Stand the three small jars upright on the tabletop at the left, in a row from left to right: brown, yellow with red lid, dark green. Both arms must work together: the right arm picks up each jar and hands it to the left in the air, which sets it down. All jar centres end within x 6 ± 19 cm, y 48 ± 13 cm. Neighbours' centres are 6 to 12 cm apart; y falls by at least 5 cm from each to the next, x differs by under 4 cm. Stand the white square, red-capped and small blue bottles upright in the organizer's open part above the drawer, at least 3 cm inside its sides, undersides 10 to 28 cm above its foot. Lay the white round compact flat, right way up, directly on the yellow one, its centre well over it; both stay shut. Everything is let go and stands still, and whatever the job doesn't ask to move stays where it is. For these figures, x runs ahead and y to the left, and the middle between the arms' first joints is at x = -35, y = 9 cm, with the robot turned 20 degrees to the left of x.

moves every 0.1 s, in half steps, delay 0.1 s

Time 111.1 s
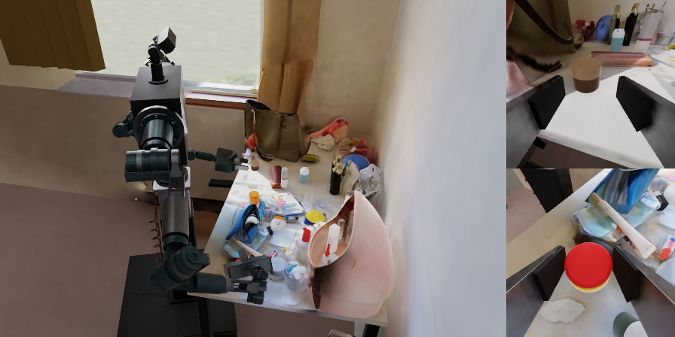C534 R486776505476564573595501531049e447686410 L490783671597526500500500400057e344725667

R529426541500498500500 L498450393500538500500
R548426569501496498500 L510448380500546500500
R560432590501496498500 L522448375501550498500
R566436604503496497500 L529446375501550498516
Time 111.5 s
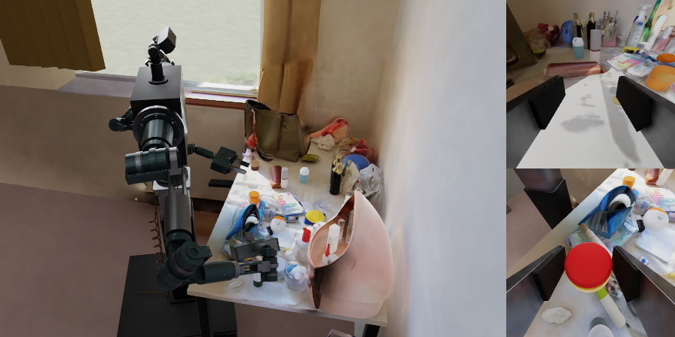C534 R493764516474564572595503532049e451687412 L491774650592527473472500404057e344727680

R565440608503496497500 L529446373501550498516
R556448616503494497500 L529446375501550498505
R548456622503494499500 L527448374501552498500
R534466626e568572603 L529446375501552496500
